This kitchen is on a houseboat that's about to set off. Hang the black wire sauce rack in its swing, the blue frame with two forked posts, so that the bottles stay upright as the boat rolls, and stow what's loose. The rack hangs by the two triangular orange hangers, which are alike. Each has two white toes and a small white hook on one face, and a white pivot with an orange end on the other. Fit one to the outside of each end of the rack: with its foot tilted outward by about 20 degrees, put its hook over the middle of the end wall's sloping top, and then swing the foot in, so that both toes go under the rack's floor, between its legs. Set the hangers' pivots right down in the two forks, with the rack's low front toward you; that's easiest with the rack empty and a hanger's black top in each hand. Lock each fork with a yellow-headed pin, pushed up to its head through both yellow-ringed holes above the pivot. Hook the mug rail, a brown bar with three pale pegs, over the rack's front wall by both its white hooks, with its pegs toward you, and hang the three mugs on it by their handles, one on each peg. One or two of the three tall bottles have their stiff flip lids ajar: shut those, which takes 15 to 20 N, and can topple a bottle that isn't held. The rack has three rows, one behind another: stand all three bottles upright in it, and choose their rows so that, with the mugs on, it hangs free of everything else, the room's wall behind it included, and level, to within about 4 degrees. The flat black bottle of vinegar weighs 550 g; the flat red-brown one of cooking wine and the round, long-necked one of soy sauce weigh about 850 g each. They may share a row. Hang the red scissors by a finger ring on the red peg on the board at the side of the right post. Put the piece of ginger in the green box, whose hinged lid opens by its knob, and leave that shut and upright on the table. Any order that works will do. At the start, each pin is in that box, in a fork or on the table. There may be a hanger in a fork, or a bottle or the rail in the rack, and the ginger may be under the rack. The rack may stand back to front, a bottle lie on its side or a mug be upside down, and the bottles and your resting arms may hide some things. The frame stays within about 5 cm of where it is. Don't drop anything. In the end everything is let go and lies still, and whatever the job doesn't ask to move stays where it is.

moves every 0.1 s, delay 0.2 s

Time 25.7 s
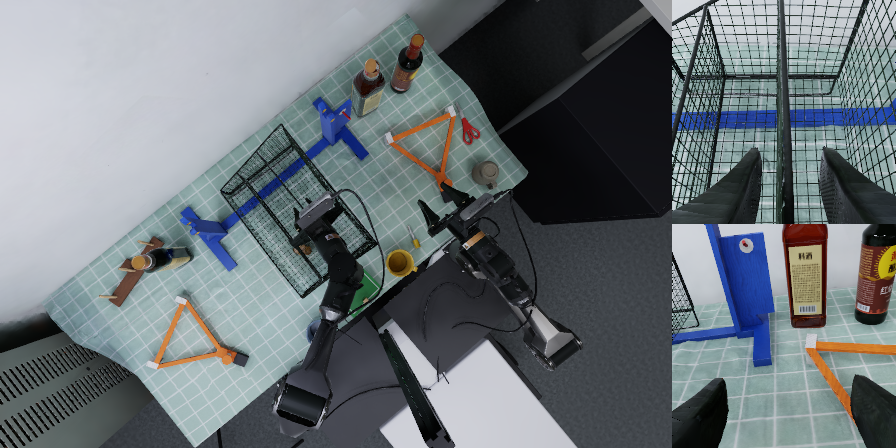C588 R556737280442532575580502561061 L482729270456562565581496559031

R453459494482485488495 L497500493497498502500
R449464495485488487500 L500491488497498502500
R463476496491494491500 L500491488497498502500
R460476498494497491500 L504484484498498502500
R452475495497499491500 L497476478497497502527
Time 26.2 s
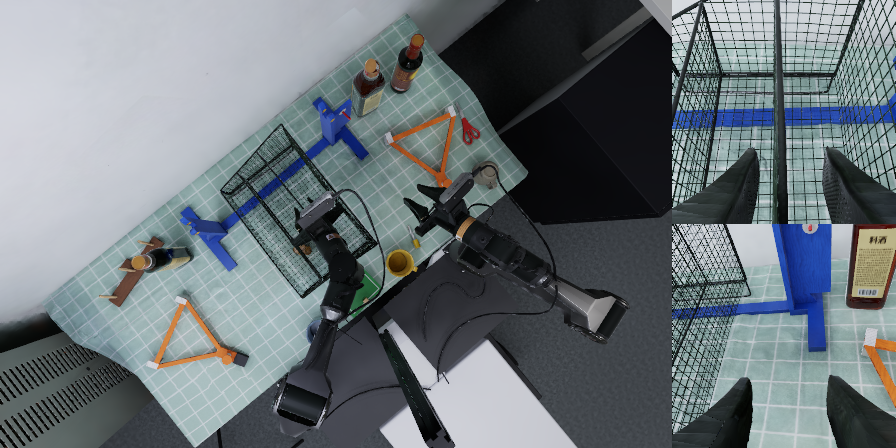C588 R538721276436559550567509574040 L483729270457562565581496558032

R440470491498498492500 L492469473496496501527
R437471484500500495500 L470471468494495500514
R437473480502501496500 L452475465492493500500
R439479474504502498500 L436481461491492500500
R441484472505504499500 L428487456490492500500
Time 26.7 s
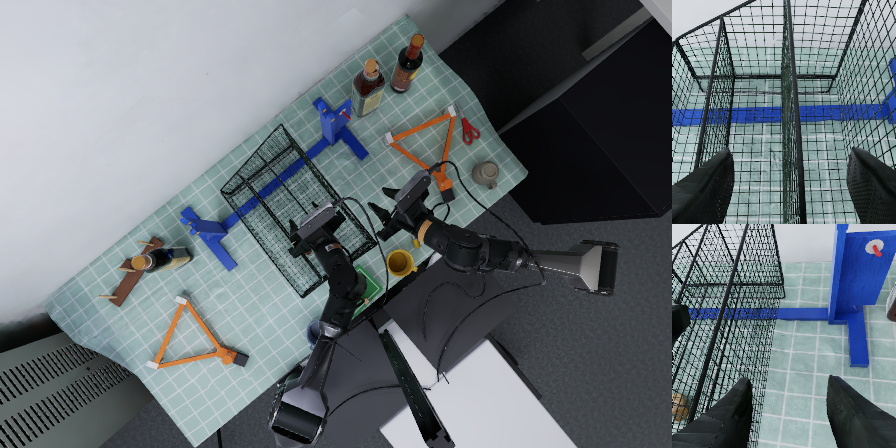C588 R518712272442567546565505576040 L481720264457563564581496559059

R445499478505506500500 L430489451490493499500
R447513485505508499500 L434489448491494498500
R452530495505509498500 L441488444493495497500
R456540502505510497500 L445488442494495497500
R467534505504508497500 L451488437496496498500
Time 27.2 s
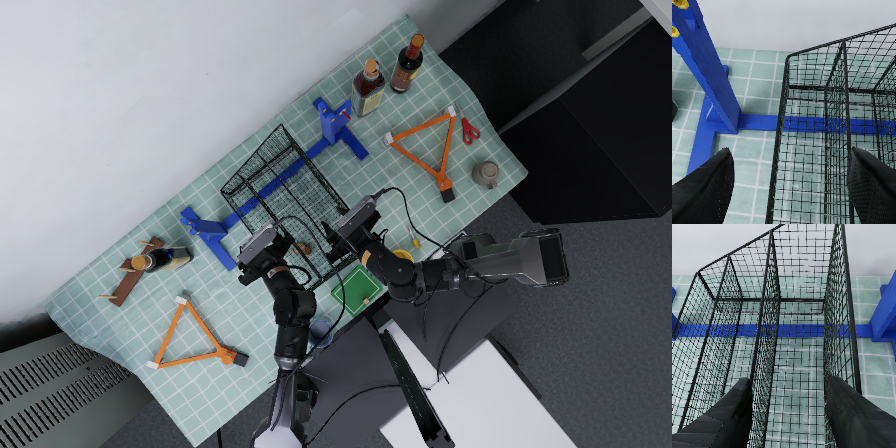C588 R493713262446566552569499572040 L453713248452569554574500567059

R476525504504505499500 L455488435497497499500
R487510503503503500500 L462488431499497500500
R493500502 L467488430500497501500
R496495501 L475489427502496504500
R497495501 L481489426503496506500
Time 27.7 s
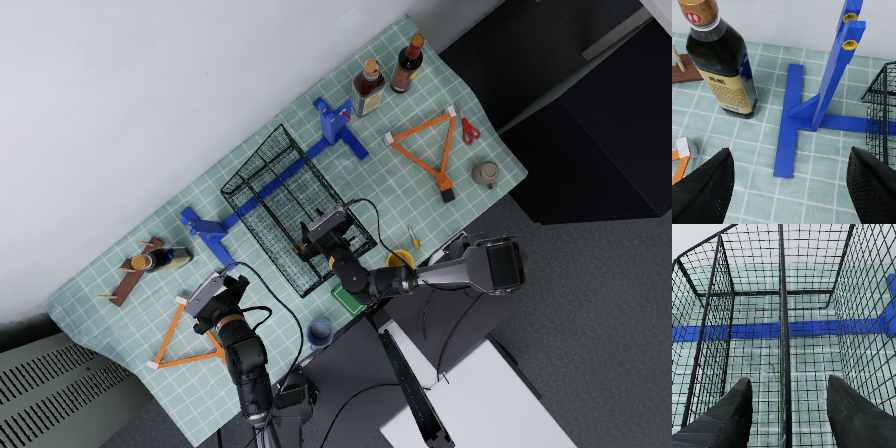C588 R482727263454567559575494565040 L431706221448570550568499573059

R498496502 L489489427503496509500
R499496502 L495489430503496512500
R499496501 L501492446502497511500
R500498501 L504495462501498509500
L505498481500499505500
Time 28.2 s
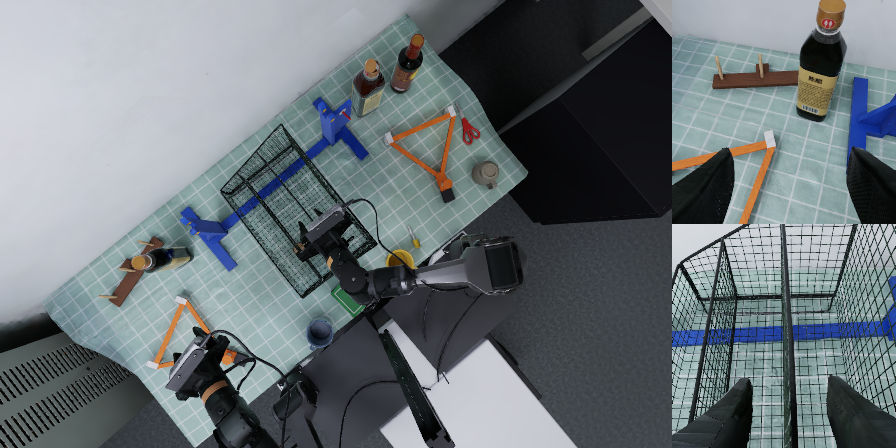C588 R481726263454566559575494566040 L424702194436560549562502578059

L505501492
L505501497
L504502499
L504503499
L505503499
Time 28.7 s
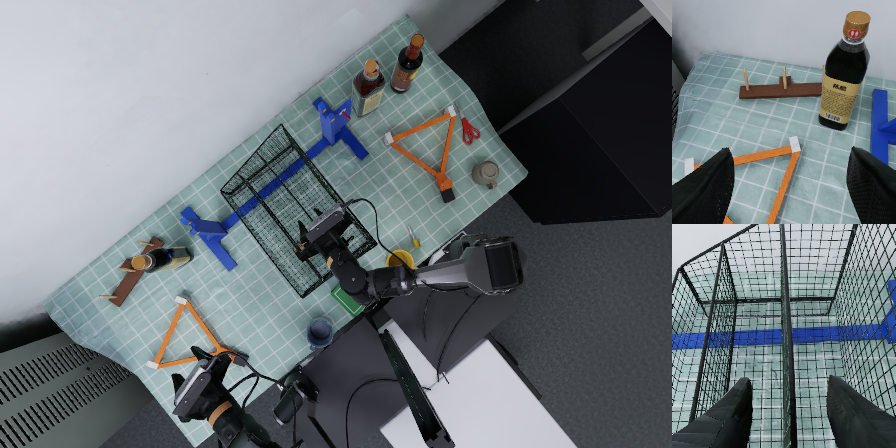C588 R481725263454565560575493565040 L425700187430553548559505580059

L504503499
L503503500
L502503500
L502502500
hold
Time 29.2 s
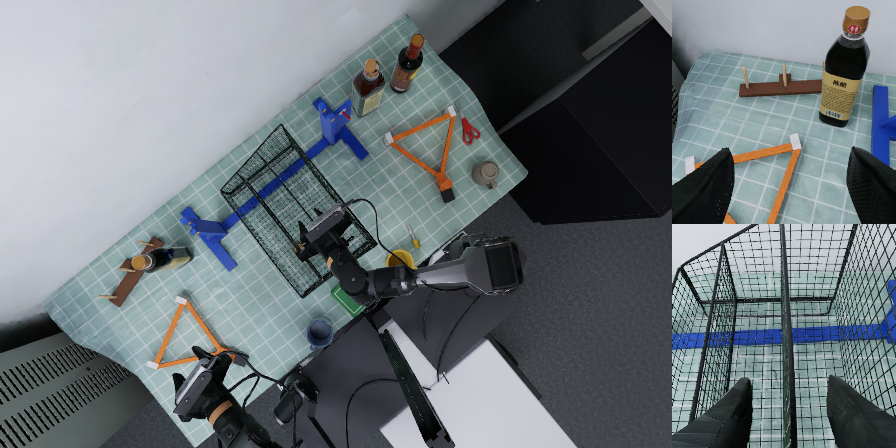C588 R481725263454565560575493565040 L425701187431554548560506580059

hold
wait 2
R498504504
R495509507
R490516513500499501500
R486521518
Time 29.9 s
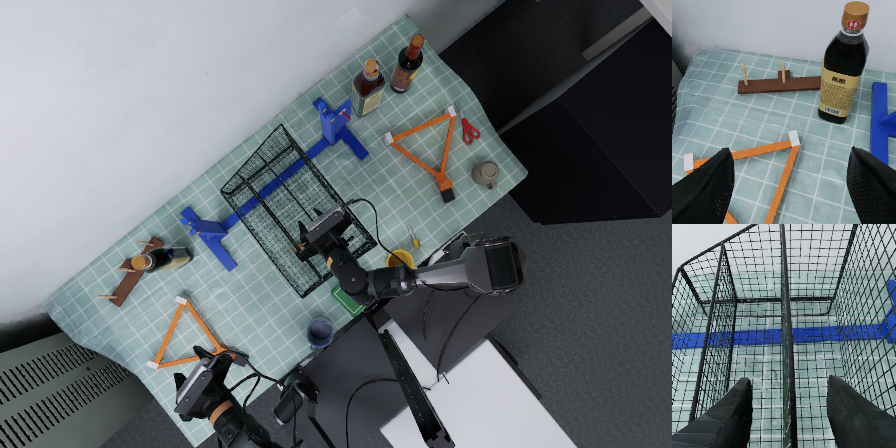C588 R481726264454565560575493565040 L426701186432555548560506580059

R485520518
R486517516
R490511511
R494507507
R496503504
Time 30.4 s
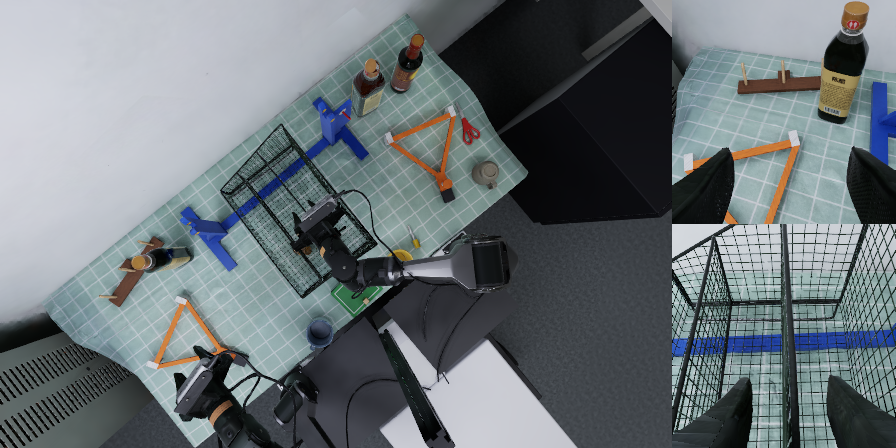C588 R477733270453565560575493566040 L426701187432555548560506580059

R497501502
R498501502499500500460
R498501501499500500460
R498500501499500501474
R498499501499500501494
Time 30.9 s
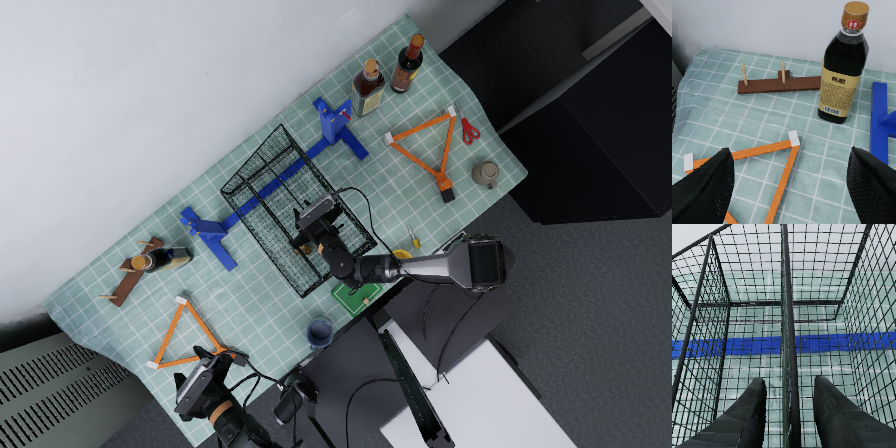C588 R476734270453565560575493566016 L426701187432555548560506580059

hold
hold
hold
hold
hold
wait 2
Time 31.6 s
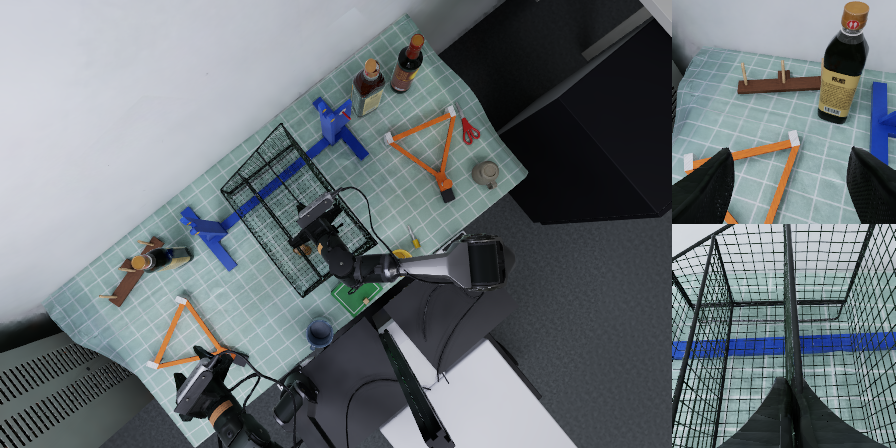C588 R475734270453565559575494566002 L426701187432555548560506580059

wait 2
R500498500
R501496500
R501488500
R501480500
R501469500
R502459500
R501456501
R501455501502499504498
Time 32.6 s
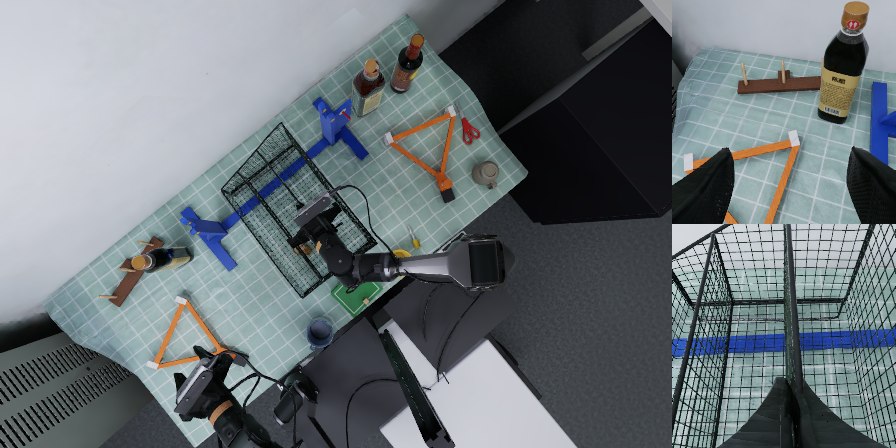C588 R476733270455568558575493566002 L426701187432555548560506580059

R500461500502499506498
R500468500502499506498
R499474500502500506498
R499476500501499506498
R498476500501499506498
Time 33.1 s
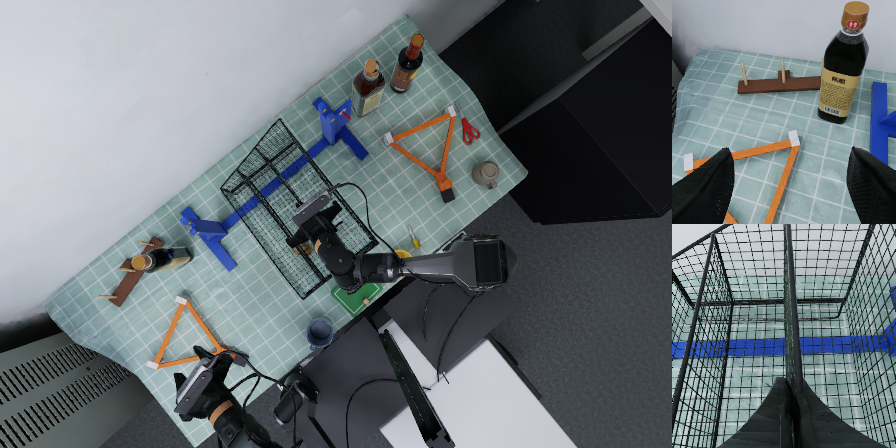C588 R476727271457569558575491566002 L426701187432555548560506580059

R498476499502499506498
R498479500502500506498
R499485500501500504498
R500492501
R499497500
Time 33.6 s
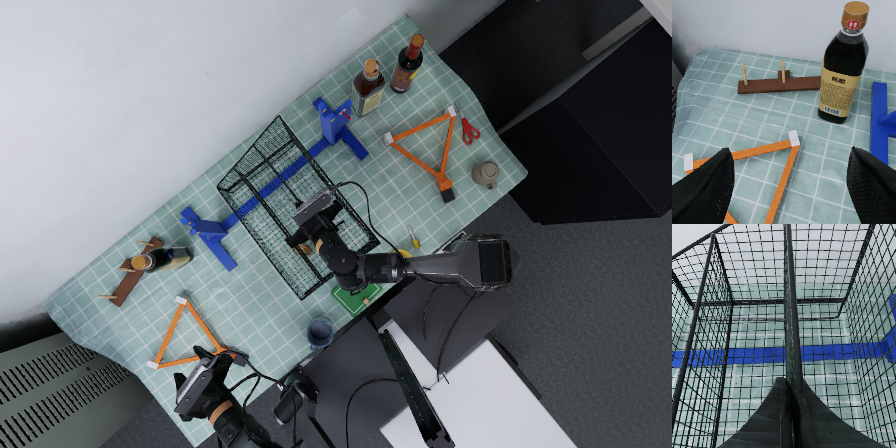C588 R476722271455567559575493566002 L426701187432555548560506580059

hold
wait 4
R500500498501496500498
R501498497501492501498
R504500493501483500498
R505501490500476500498
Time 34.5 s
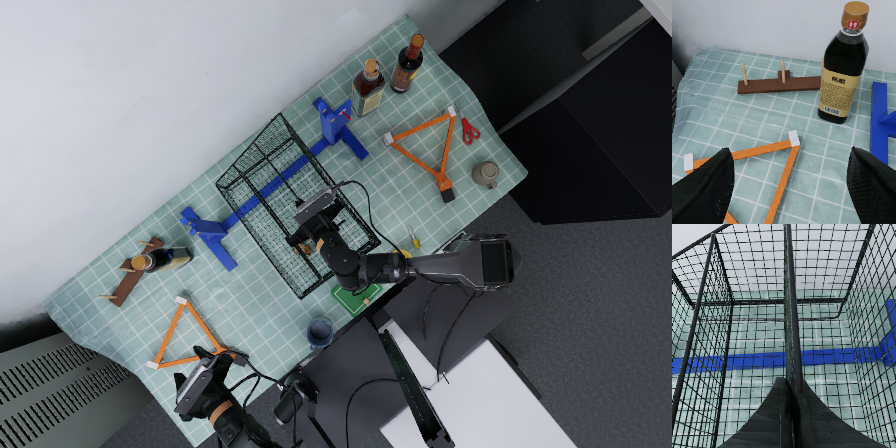C588 R477720271453566559574493567002 L426701187432555548560506580059

R506503488500472499498
R506506486499471499498
R502505487499472499498
R498503489498472501498
R494500493498475502498
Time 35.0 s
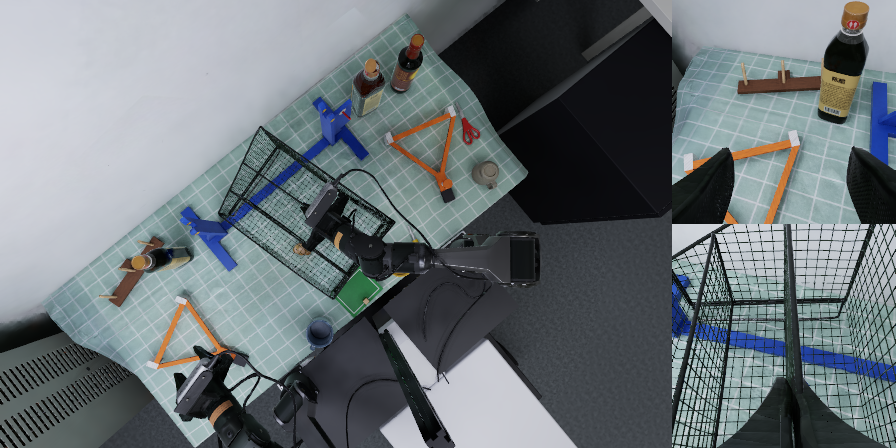C588 R480721268439567543550491586002 L426701187432555548560506580059

R492497495498478503498
R491495495498481504498
R490493495498482506498
R489491497498482507498
R487490499498483507498
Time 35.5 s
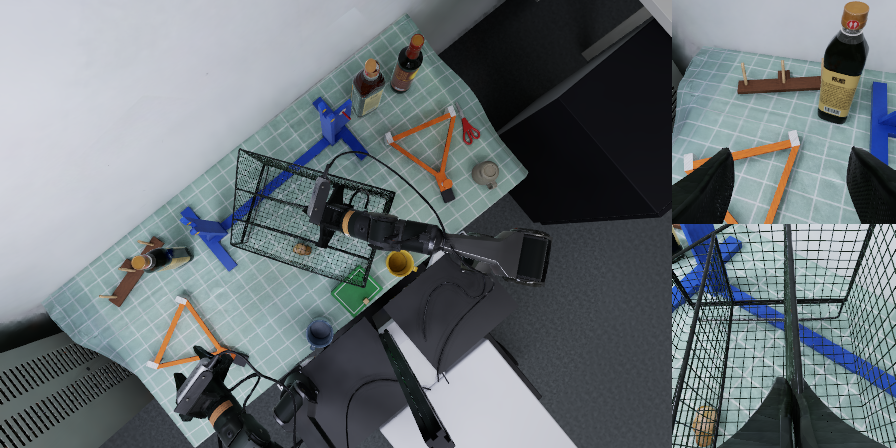C588 R482724266433571521520490598002 L426701187432555548560506580059

R486490500498482507498
R485491500498481506498
R485493498497477505498
R485494496497475505498
R486496495496473505498
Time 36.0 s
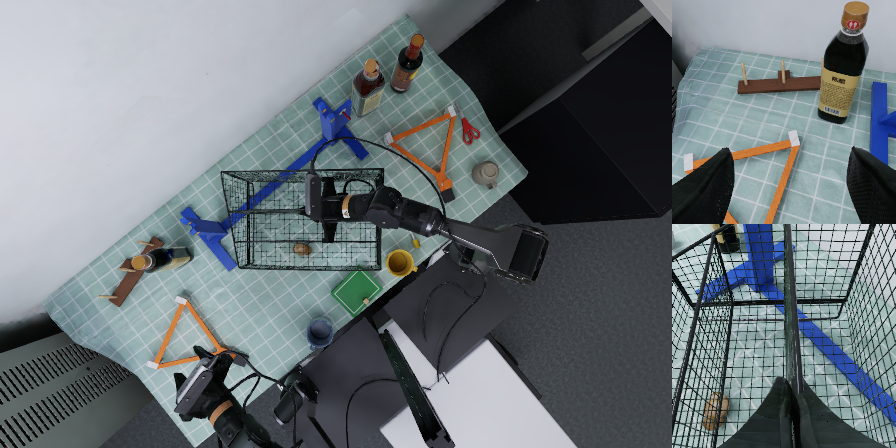C588 R481723265429570499490491599002 L426701187432555548560506580059

R487499493496473504498
R488501492495473504498
R489503491495473504498
R491503491494479504498
R493503491493484504498
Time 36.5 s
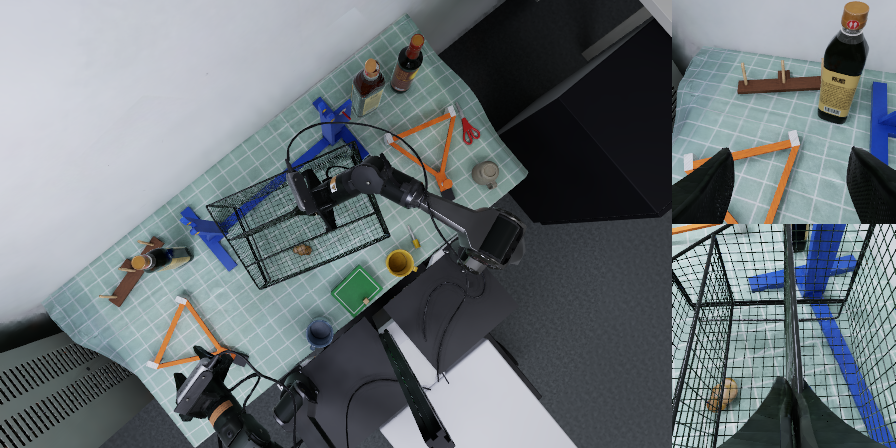C588 R478724266434570472452491587002 L426701187432555548560506580059

R494507493493492503498
R494511494492497503498
R494513495492500503498
R495515495492501503498
R495513495492502503498
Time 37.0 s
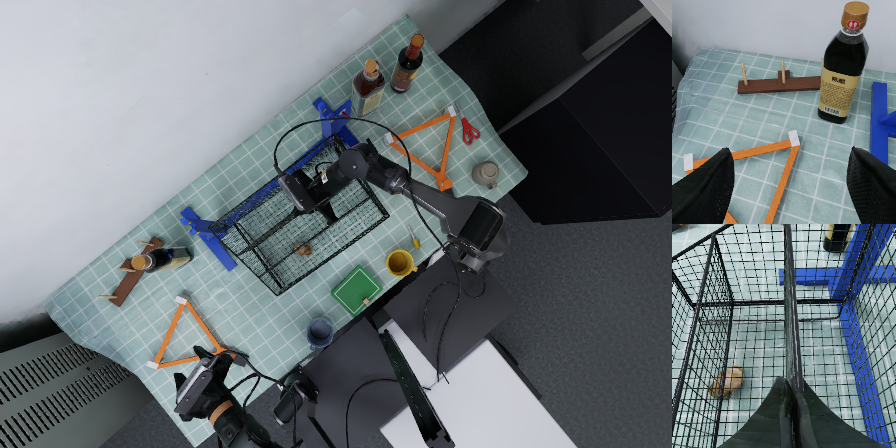C588 R478730265441570460436490576002 L426701187432555548560506580059

R495513496493502502498
R495512497494502502498
R495511497495502501498
R496510498495502501498
R496509498495502501498
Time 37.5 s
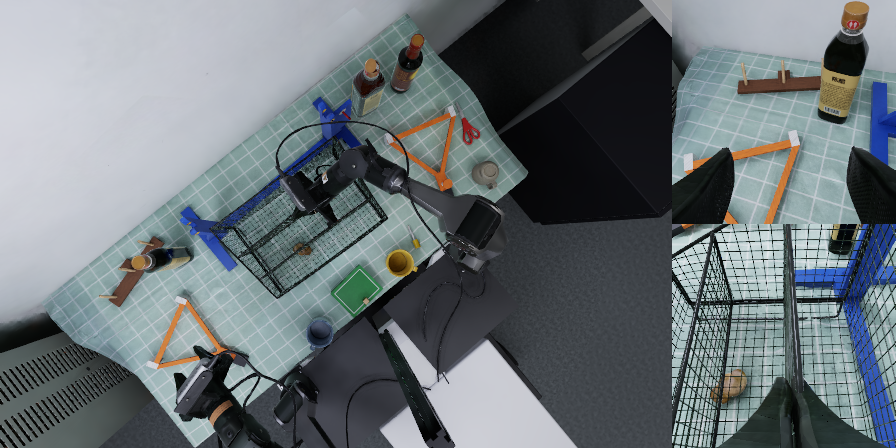C588 R478733264440567457436491577002 L426701187432555548560506580059

R496509498495502501498
R496508498496502501498
R496508498496502501498
R497506499496501501498
R498504499
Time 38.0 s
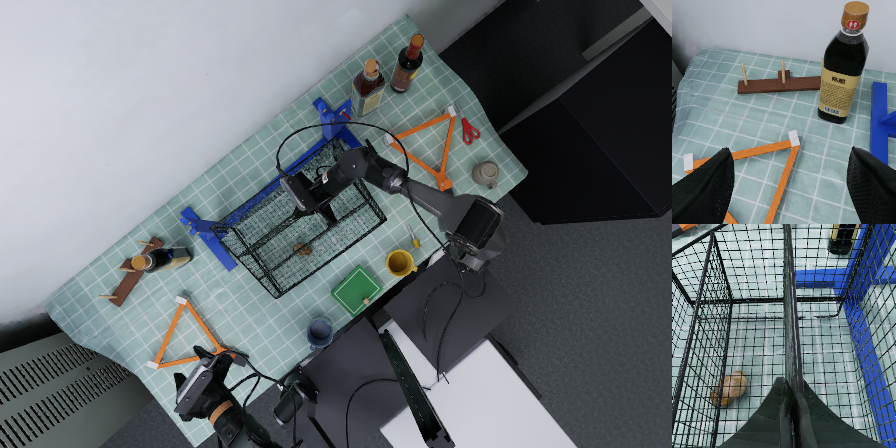C588 R477733264439567457437492577002 L426701187432555548560506580059

R498504499
R499503499
R500502499
hold
hold
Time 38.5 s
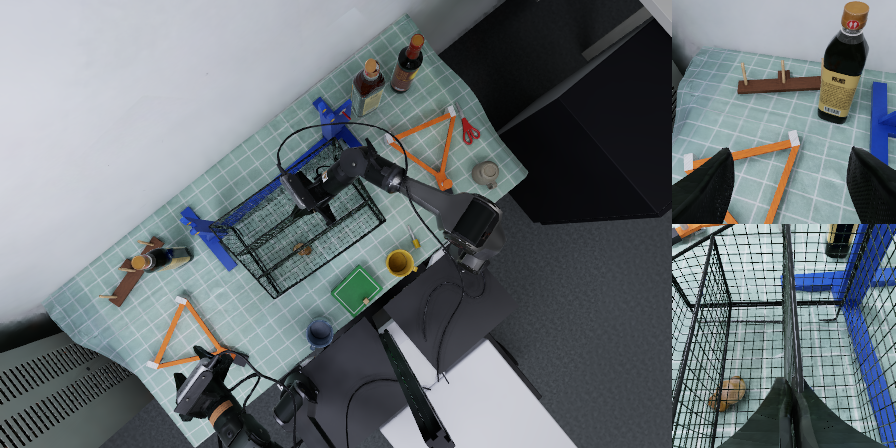C588 R477734264438565456438493578002 L426701187432555548560506580059

R501502499
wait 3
R501503500500500499532
R501505500500500498532
R501504499500500498523
R502502498500500498505
R504499499
R505496501
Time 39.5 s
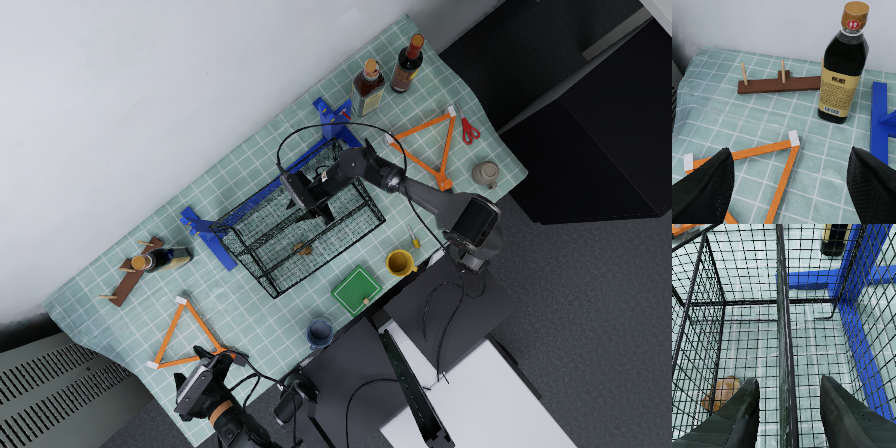C588 R476735265437565458439492579033 L426701187432555548560506580059

R511486506
R517476511
R530462510502502499507
R541453509504505499507
R555451500506509500500
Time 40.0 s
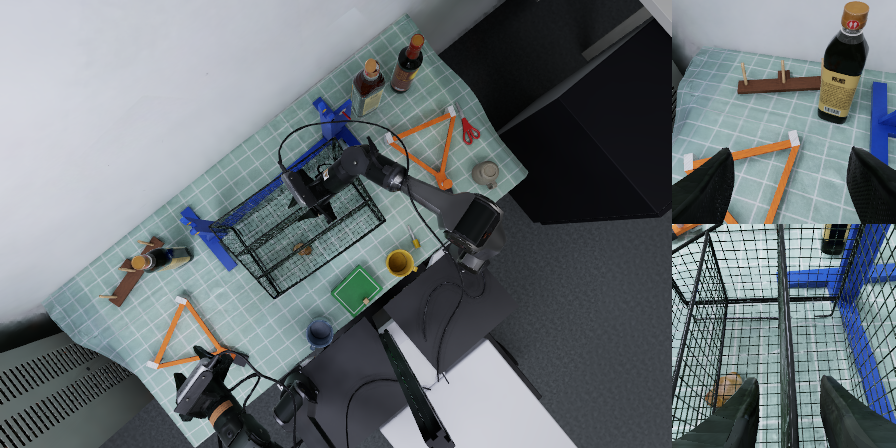C588 R479731267437565458440492579036 L426701187432555548560506580059

R565454494507512499500
R569466492508515498500
R569475495509518498500
R558497515508523494500
R547514535507528491500
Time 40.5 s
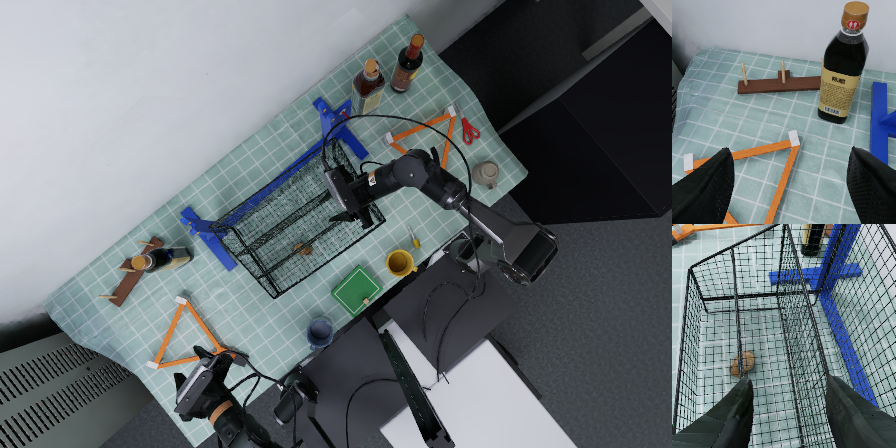C588 R499714266431567474451483586039 L426701187432555548560506580059

R538529556507531488500
R535535567507533487500
R538535571508533487500
R541534572509533488500
R546532570510532489500
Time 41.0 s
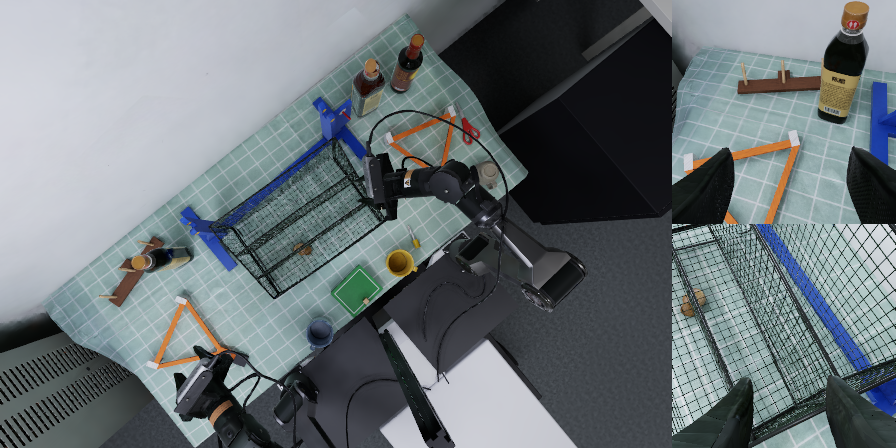C588 R516721281436577506482478596039 L426701187432555548560506580059

R550530569511532489500
R555526567513531490500
R558523566514530491500
R562520562516528493500
R565517560518526494500
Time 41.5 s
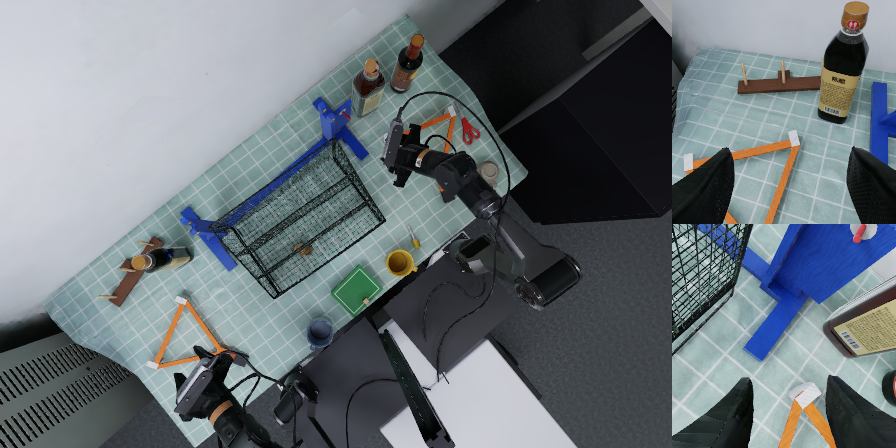C588 R533735307459581541519464591039 L426701187432555548560506580059

R565516553519522497500
R563516548520518499500
R549521530516510506500
R536526514512503511500
R513533487501495519500
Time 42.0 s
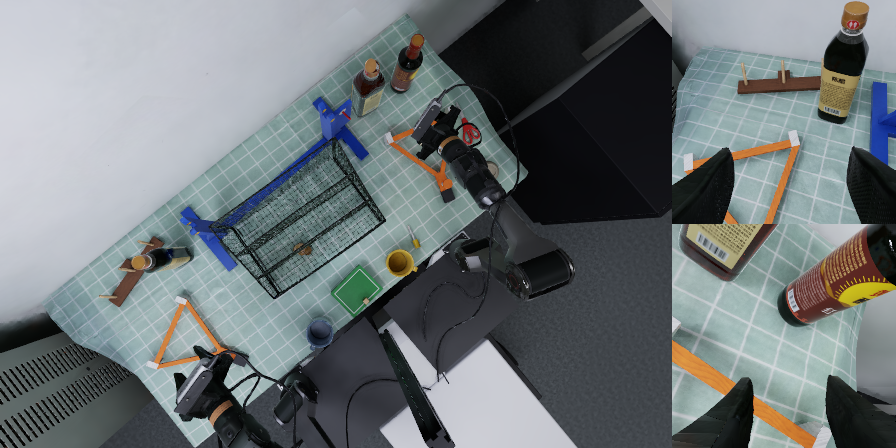C588 R561747330482569571544442568039 L426701187432555548560506580059

R495537466492488525500
R480536446483485530500
R474533435477485531500
R476522443479488526500
R481514454482491519500
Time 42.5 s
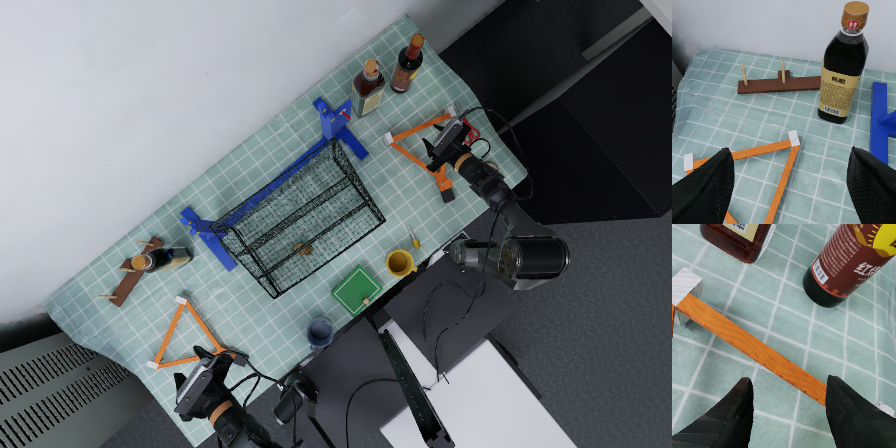C588 R561760320457564564552460575039 L426701187432555548560506580059

R490506474489495510500
R496503488494498505500
R500502496497500502500
R501502498
R502501498
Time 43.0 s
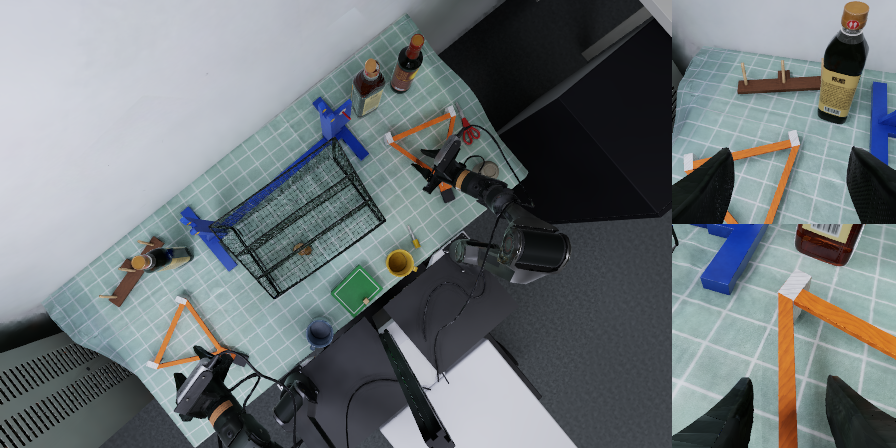C588 R555763305439563548550485585039 L426701187432555548560506580059

R502501498
R501501498
hold
hold
hold
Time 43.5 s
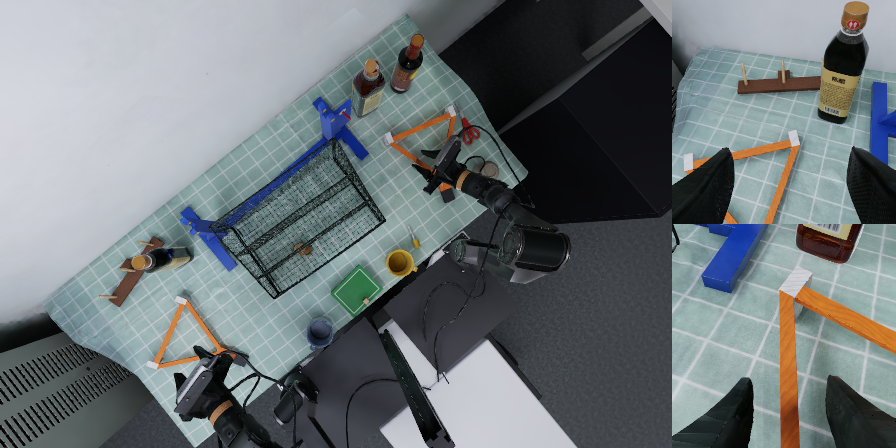C588 R555763305439563547550486585039 L426701187432555548560506580059

R496504504
R492507507501500501500
R486513513
R482516517503500500500
R484513517503500500500
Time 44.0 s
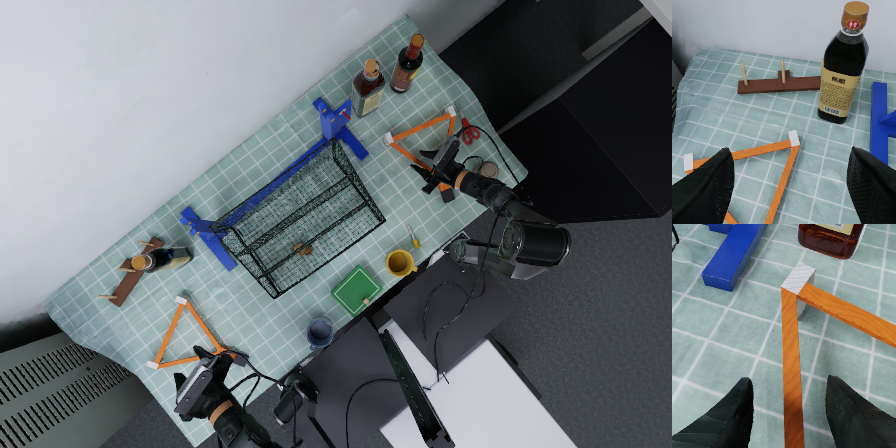C588 R554765305438563546551488585039 L426701187432555548560506580059

R487508516504501500500
R492503512503501500500
R495500508
R498498507
R498498505
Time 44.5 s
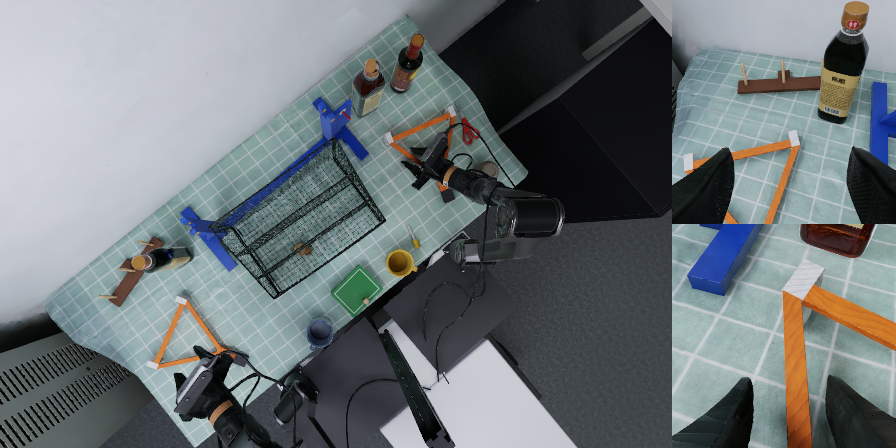C588 R549770309438563547552487585039 L426701187432555548560506580059

R498498505502499500460
R498498505502499500460
R499498504502499500474
R499499502501500500489
R499499501501500500489
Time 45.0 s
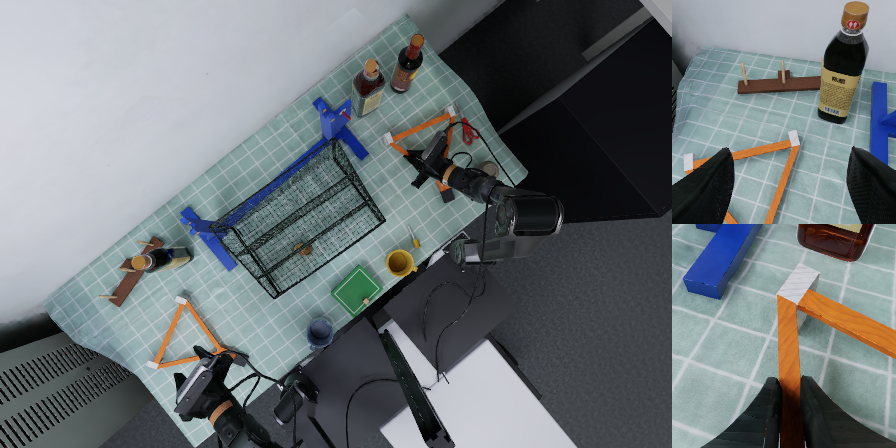C588 R549770310438563547551487585011 L426701187432555548560506580059

R499499501501500500489
hold
hold
hold
hold
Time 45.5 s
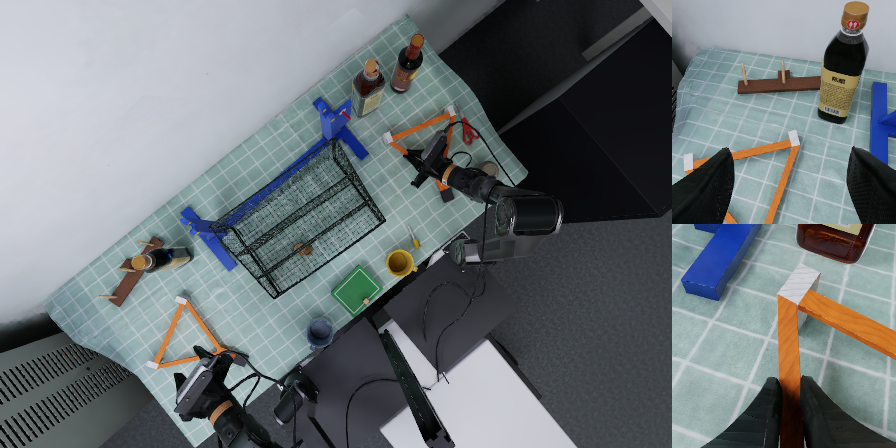C588 R549770310438562548551486585011 L426701187432555548560506580059

R500495500
R500490500
R500476500
R500466499
R502467498
R503472498
R504485499498501498490
R505494500498501498490
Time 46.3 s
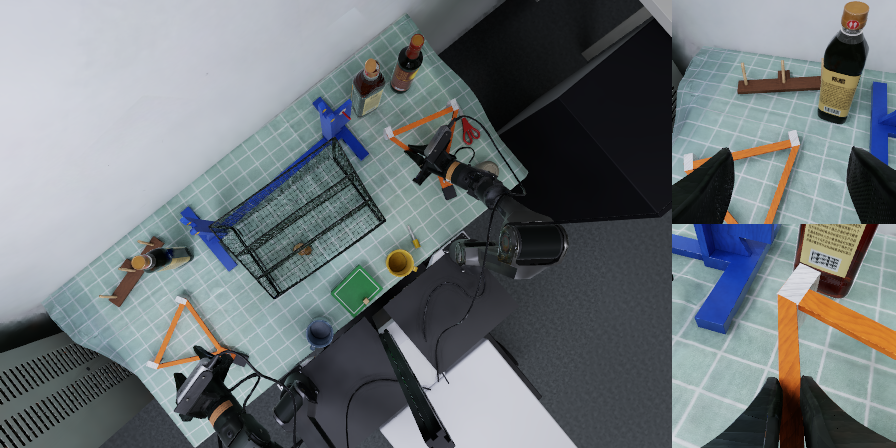C588 R547759311437560548551485585011 L426701187432555548560506580059

R505500500
R505501501
R505500502501502498490
R505500502501502498490
R504500502
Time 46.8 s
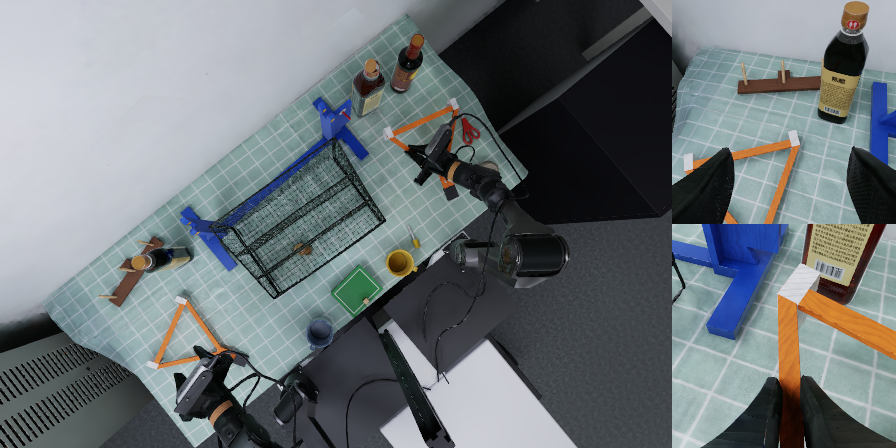C588 R547756310436561546550487586011 L426701187432555548560506580059

R503500501
R502500501
hold
hold
hold
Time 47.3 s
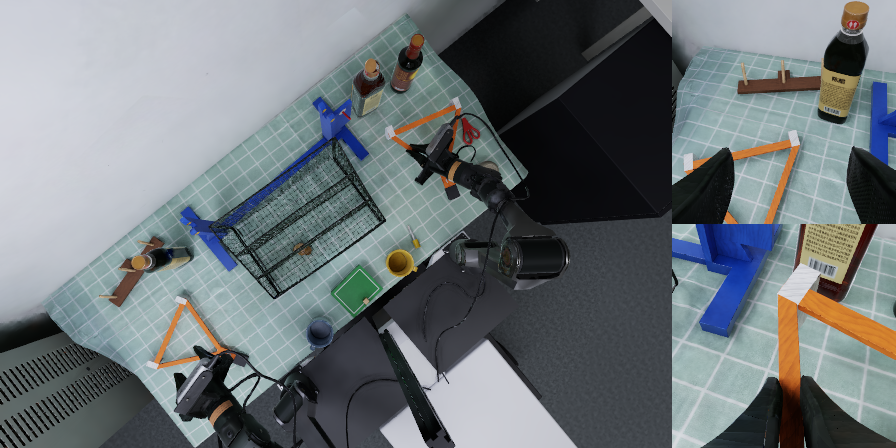C588 R548756310438562548551485585011 L426701187432555548560506580059

hold
R504498509500505500490
R507495518500509500490
R517490538500521500490
R524485553500530502490
R530484557497538504490
R533485555494542507490
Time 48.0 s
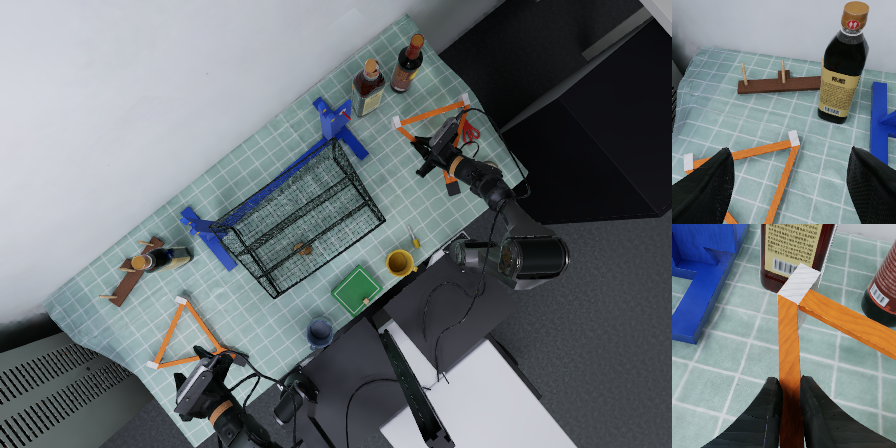C588 R553754321449562559565484574011 L426701187432555548560506580059

R529491543488543510490
R525496533484542514490
R513502517480539517490
R504506506477536520490
R487510493473532522490
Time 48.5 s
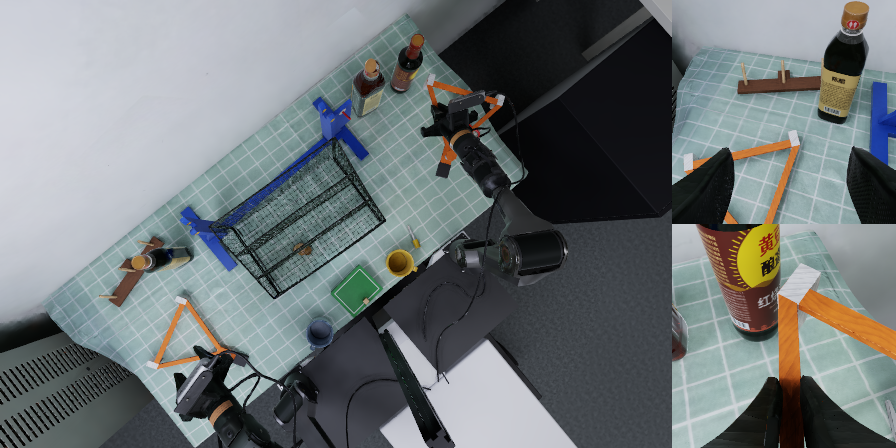C588 R563748339478566572595497531011 L426701187432555548560506580059

R475511484471528524490
R458510474468522527490
R448507467467517528490
R438501461467511528490
R433495457467507527490
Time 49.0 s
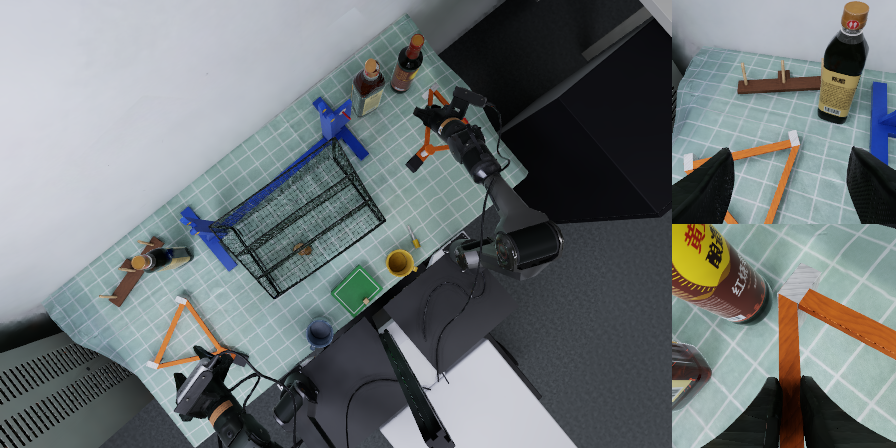C588 R555749336482584552593531482011 L426701187432555548560506580059

R431487455469502526490
R432482455470500526490
R438485458475498522490
R444491461479497519490
R455504468485498513490
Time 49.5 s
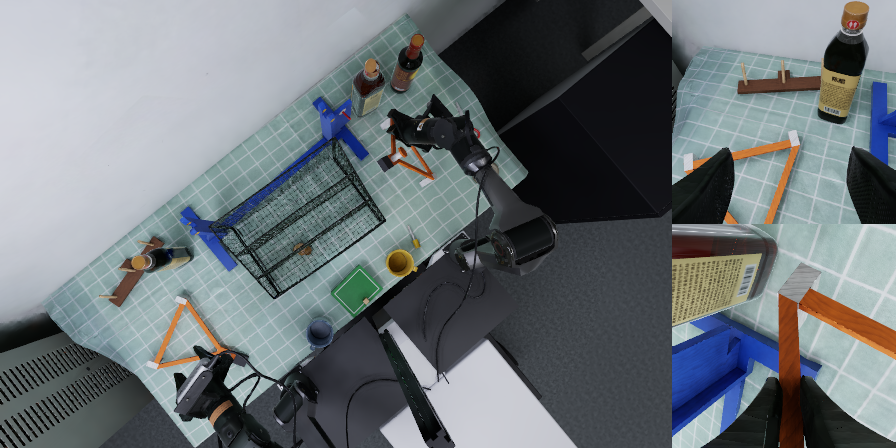C588 R530742321453586519575550457011 L426701187432555548560506580059

R464513474490498509490
R475517481494499505490
R484517487497500503490
R491511493
R495507497
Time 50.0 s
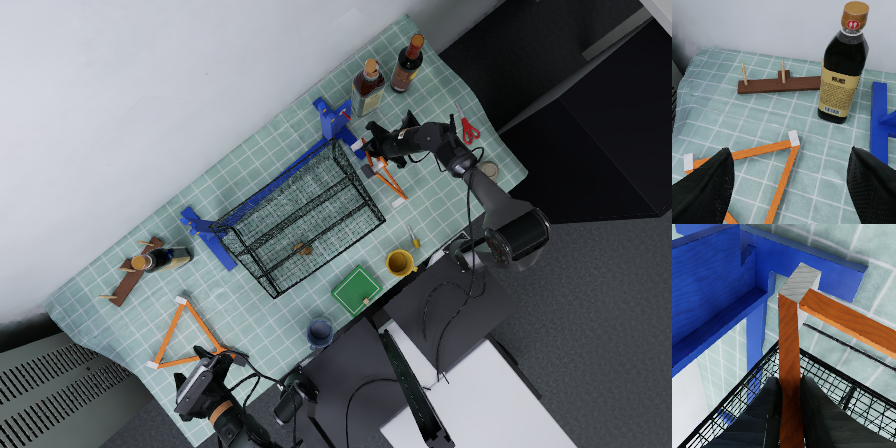C588 R515743311440580504568554450011 L426701187432555548560506580059

R497506498
R497506498
R498506497
R498505497
R498504498
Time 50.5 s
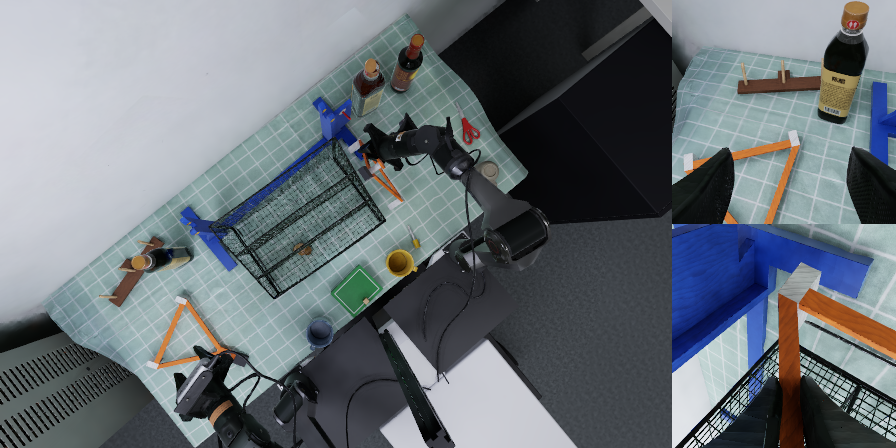C588 R514744310439579505566555449011 L426701187432555548560506580059

R499503499
hold
hold
hold
hold
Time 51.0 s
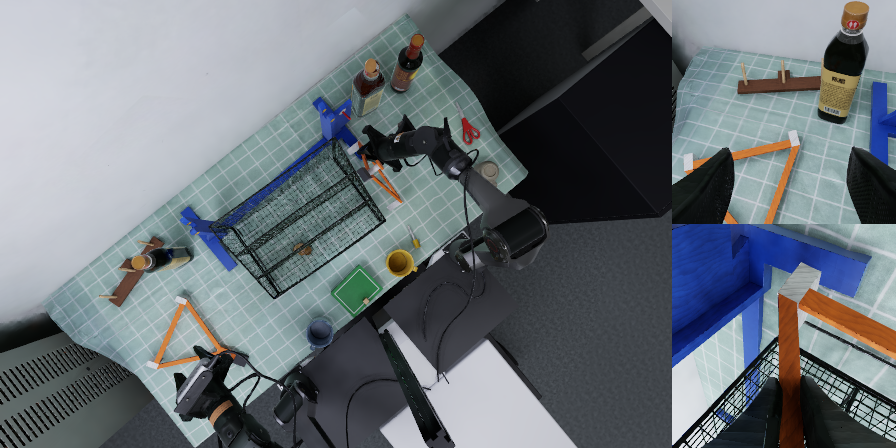C588 R513745309439579504567554449011 L426701187432555548560506580059

R498500497499499500490
R495499495
R491499490498499501490
R488498487
R490499488498500502490
R492500491
R497503496
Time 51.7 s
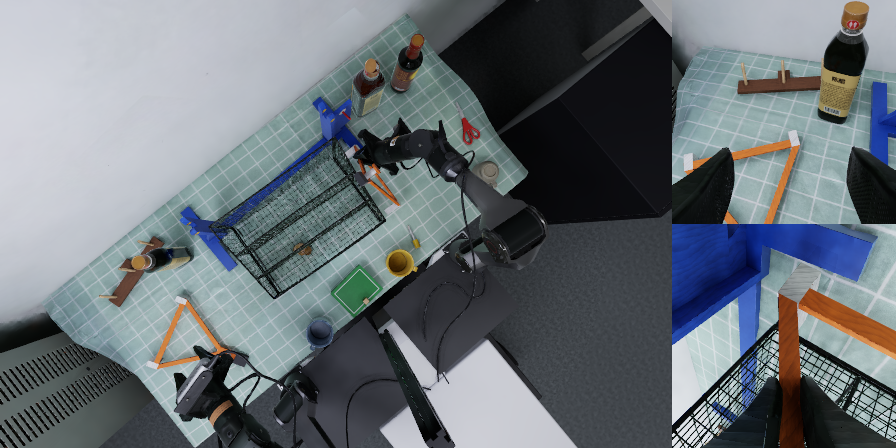C588 R510746306439579501568553450011 L426701187432555548560506580059

R500506500
R503510503
R504513504
R504514503499500501490
R503514503498500503490
